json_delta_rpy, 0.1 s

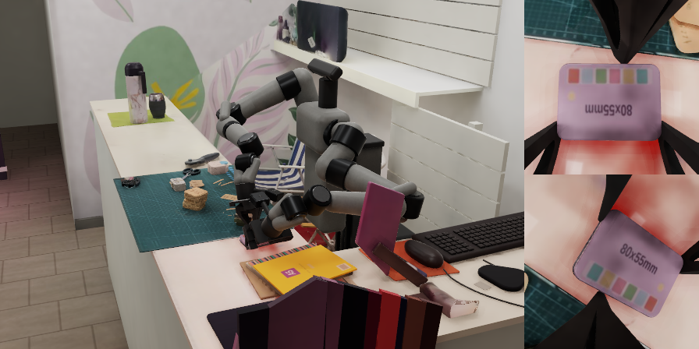R 321 236 24, -5 35 -94, 76 62 19, 0. L 321 303 15, 10 -65 -76, -99 -15 0, 78. Camera 819 1704 757, -32 -88 -34, -94 34 0

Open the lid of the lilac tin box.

{"right": {"position": {"x": 0.9, "y": -0.9, "z": 3.9}, "rotation": {"roll": 1.5, "pitch": 0.2, "yaw": -0.1}}, "left": {"position": {"x": 0.8, "y": 2.2, "z": 0.8}, "rotation": {"roll": 0.3, "pitch": -0.2, "yaw": 0.4}, "grip": 0.84}}
